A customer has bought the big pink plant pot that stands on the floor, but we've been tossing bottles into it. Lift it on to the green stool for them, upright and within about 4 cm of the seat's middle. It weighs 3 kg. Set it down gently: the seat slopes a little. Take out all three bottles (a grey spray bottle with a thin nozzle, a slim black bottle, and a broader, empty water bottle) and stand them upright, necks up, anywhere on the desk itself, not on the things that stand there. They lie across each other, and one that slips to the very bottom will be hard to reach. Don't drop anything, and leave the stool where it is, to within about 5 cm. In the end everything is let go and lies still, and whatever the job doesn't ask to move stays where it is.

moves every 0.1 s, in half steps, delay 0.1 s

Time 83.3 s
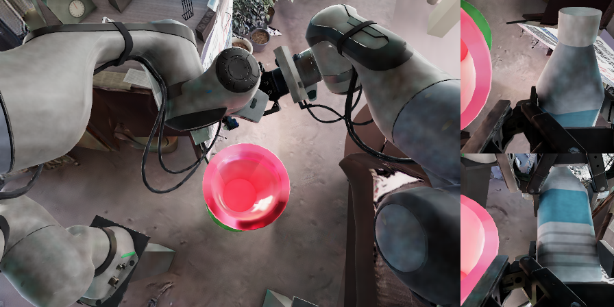C569 R507658345414547479460465584081e574575252 L496660342487592536460462583064e421548251

R509510514503504497507 L503496497
R515512518503506497500 L504492492
R515512518503506497500 L502492489
R514512516503504497500 L501492489
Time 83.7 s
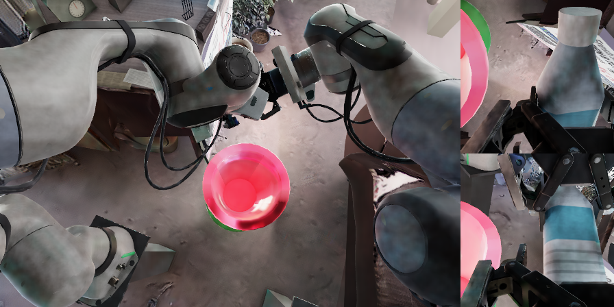C569 R507658345414547479460465585088e574575252 L496661344487592536460462583064e422548252

R510510511 L500494487
R504506507 L500494487
R501506504 L497494491
R499504503 L495494491
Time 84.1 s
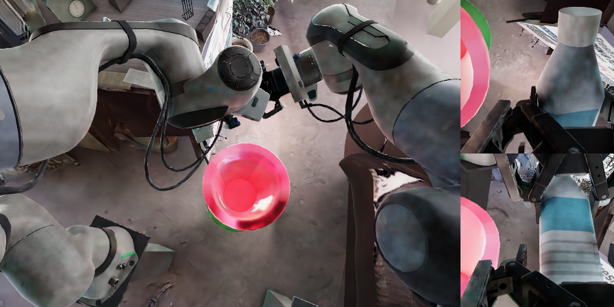C569 R508659347414548481461465585088e574575252 L497660343488592536460462584064e422548252

R498504501 L494496494
L492498494
R518490504 L492502494
R539478508 L494502494
